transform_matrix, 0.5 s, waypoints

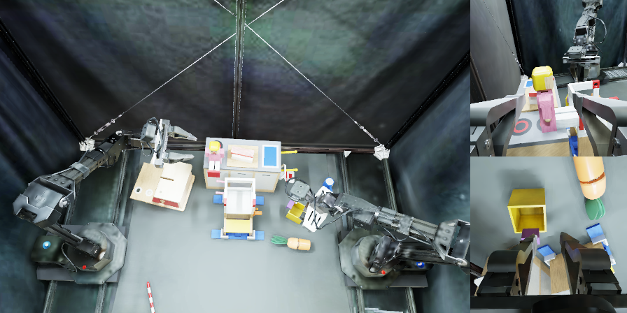R 127 -235 121, 13 31 -94, -86 51 4, 26. L 281 136 293, -8 -100 -4, -99 9 -11, 52. Camera -214 14 1245, 44 -1 -90, 2 -100 2
right matrix: -0.492 -0.860 0.135 0.127 -0.805 0.508 0.307 -0.235 -0.333 0.043 -0.942 0.121; gripper: 0.026
left matrix: -0.108 -0.991 -0.082 0.281 -0.029 0.085 -0.996 0.136 0.994 -0.106 -0.038 0.293; gripper: 0.052

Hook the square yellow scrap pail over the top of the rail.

right matrix: -0.481 -0.868 0.124 0.128 -0.837 0.497 0.230 -0.234 -0.261 0.007 -0.965 0.094
left matrix: -0.017 -0.999 -0.031 0.285 -0.002 0.031 -1.000 0.126 1.000 -0.017 -0.003 0.251
